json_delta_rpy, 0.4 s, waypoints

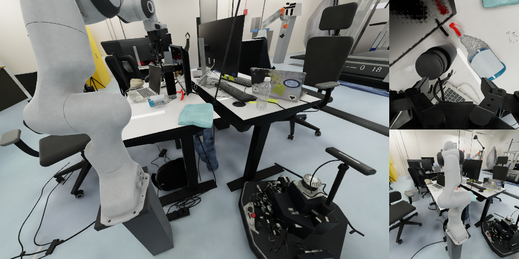R 643 -284 308, 10 -6 -99, -79 60 -12, 80. Camera -409 -209 413, 79 -20 -57, -30 -95 -8

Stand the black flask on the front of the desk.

{"arm": {"position": {"x": 49.6, "y": -51.1, "z": 0.6}, "rotation": {"roll": 0.6, "pitch": -3.0, "yaw": -7.6}, "grip": 1.00}}
